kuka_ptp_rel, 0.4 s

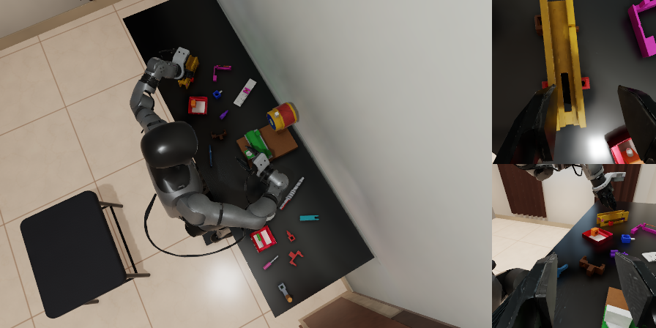R joints -75 -44 101 27 92 -42 76, 231 6 160, -39 92 -5, 92 39 -1, 47. L joints 10 67 48 14 -79 74 21, 187 456 81, 43 31 -85, 63 -77 4, 49. Camera 87 -322 1257, 12 25 -96, 90 -44 0

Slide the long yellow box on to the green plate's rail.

R: PTP_REL {A1 2.02, A2 -1.36, A3 -0.27, A4 -3.33, A5 1.48, A6 -0.33, A7 -2.24}
R: GRIP(47.8)
L: PTP_REL {A1 -2.59, A2 4.78, A3 -6.38, A4 8.28, A5 -2.23, A6 -3.55, A7 1.00}
L: GRIP(49.6)
